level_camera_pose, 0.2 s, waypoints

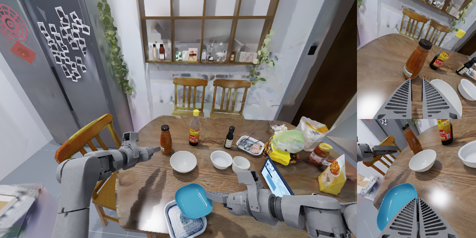R 123 567 319, -59 63 50, 81 45 38, 2. L -116 537 541, 39 55 74, 91 -38 -19, 26. Base. Camera 671, 0 55 84, 100 0 0
R531642330441563550581545538002 L471634385539555574591462481026 B500500500

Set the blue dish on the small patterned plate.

R529643328441563550581545538000
